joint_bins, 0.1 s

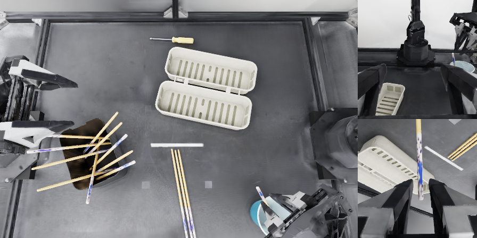R joints 44 -2 17 -28 86 -82, -142 -177 206, 43 21 -88, -63 77 -13, 16. L joints 0 -54 66 0 -15 -1, 7 168 334, 2 -100 4, -100 -2 2, 57. Camera -123 -4 691, 28 0 -96, 0 -100 0

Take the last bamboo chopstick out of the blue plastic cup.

126 129 131 127 124 128 77 128 128 128 128 128 128 255
